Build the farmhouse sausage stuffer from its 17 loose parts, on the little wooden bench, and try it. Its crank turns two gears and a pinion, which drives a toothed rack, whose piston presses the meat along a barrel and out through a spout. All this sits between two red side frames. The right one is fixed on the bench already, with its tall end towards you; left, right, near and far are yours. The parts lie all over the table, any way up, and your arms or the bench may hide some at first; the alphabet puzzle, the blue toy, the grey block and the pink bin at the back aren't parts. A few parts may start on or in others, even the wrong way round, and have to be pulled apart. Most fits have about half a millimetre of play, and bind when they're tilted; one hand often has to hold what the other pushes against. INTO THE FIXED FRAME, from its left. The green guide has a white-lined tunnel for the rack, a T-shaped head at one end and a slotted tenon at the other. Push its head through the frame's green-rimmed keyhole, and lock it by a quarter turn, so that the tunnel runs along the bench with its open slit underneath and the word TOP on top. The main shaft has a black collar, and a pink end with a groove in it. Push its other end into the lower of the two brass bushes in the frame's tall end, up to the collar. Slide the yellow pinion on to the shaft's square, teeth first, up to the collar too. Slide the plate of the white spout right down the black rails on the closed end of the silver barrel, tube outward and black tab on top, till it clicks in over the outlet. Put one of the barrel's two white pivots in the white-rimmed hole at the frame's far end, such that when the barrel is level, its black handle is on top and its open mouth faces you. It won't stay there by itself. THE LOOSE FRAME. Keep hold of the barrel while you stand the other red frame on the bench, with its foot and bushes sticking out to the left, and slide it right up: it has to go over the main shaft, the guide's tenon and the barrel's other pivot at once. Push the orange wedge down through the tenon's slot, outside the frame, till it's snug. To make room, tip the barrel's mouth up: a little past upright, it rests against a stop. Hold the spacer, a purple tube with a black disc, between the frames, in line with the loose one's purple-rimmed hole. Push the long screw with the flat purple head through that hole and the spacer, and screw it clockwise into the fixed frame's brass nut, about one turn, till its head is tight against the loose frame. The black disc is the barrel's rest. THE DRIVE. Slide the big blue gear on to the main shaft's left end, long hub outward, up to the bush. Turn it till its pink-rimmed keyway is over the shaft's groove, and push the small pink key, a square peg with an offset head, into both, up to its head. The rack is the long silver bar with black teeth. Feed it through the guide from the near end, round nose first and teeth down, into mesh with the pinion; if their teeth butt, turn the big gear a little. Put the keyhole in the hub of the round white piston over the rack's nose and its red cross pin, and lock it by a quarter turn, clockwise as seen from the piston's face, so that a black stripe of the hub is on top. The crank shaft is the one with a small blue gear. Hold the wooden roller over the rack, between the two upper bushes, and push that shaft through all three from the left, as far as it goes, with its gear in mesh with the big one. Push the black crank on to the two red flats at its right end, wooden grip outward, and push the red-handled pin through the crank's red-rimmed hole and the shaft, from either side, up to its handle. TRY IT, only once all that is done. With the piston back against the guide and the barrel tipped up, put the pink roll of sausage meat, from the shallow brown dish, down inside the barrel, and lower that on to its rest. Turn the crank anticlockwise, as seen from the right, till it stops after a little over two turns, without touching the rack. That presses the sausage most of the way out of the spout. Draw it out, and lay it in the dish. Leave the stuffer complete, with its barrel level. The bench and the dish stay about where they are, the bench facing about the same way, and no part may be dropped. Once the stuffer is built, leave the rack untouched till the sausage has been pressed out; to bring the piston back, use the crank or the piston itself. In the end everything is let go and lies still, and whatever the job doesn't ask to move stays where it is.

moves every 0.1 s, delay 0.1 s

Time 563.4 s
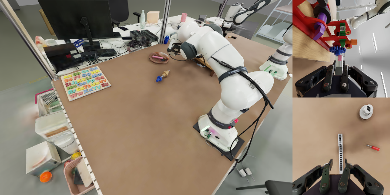C550 R729652599505600501407505464047e797515534 L649627479587507452504400494028e582572408

R493508501
R493508501
R493508501
R493508501
R494507501
R496505501
R497502502
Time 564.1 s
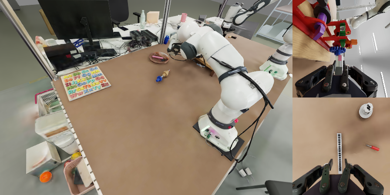C550 R728654598504600501407504464047e797515535 L649627479587507452504400494028e582572408

R498500502
R499498502
R499498501
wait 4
R502510498
R503519496500500499500
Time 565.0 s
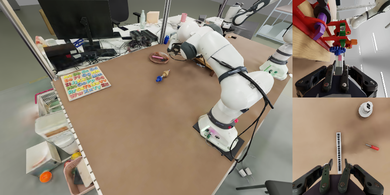C550 R727655599503600501407503464047e796516536 L649627479587507452504400494028e582572408

R504525495499500498500
R504523494
R504520497
R502516499
R502514500
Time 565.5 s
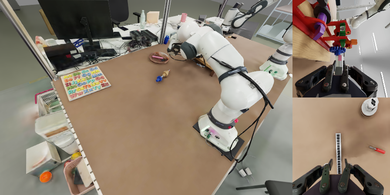C550 R728662597504600499407504464047e796519539 L649627479587507452504400494028e582572408

R501512500
R501512501
R501508501
R501508501
R501509502
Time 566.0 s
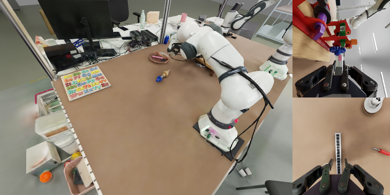C550 R728666597504600499407504464047e795521542 L649627479587507452504400494028e582572408

R501508502
R501506502
R501504502
R500502502
R500501502
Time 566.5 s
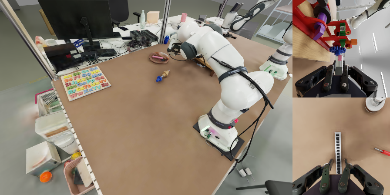C550 R729668597504600499407504464047e794522543 L649627479587507452504400494028e582572408

hold
hold
hold
hold
hold
